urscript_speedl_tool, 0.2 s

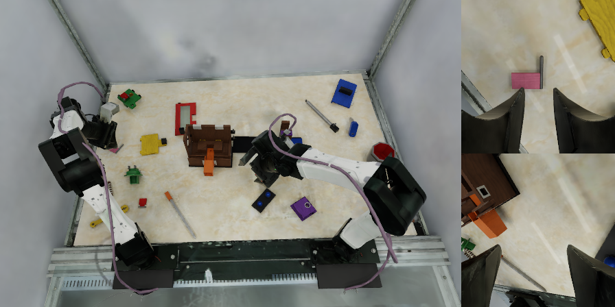R 30 870 449, -30 84 46, 65 53 -54, 75. L -479 909 593, 27 86 44, 88 -4 -47, 30. Camera 963, -3 86 51, 100 4 0

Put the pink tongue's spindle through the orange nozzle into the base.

speedl(in_tool([0.000, 0.000, 0.000, 0.00, 0.00, 0.00]), a=5) # right
rq_move(45) # right
speedl(in_tool([0.001, 0.006, 0.035, -0.02, 0.01, -0.01]), a=5) # left
rq_move(201) # left
